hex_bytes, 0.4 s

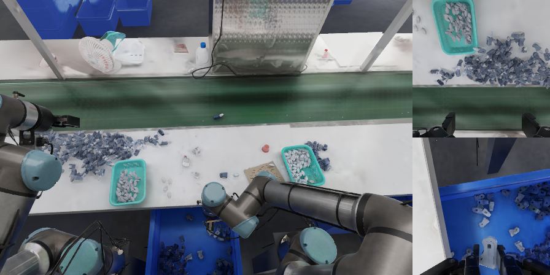R 29 998 241, 0 100 0, -14 0 -99, 25. L -467 618 450, -1 88 48, -100 1 -4, 87. Camera 1047, 1 84 55, 100 -1 0

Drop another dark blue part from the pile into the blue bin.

7FF7F9801800801809FFF800800800800800800002
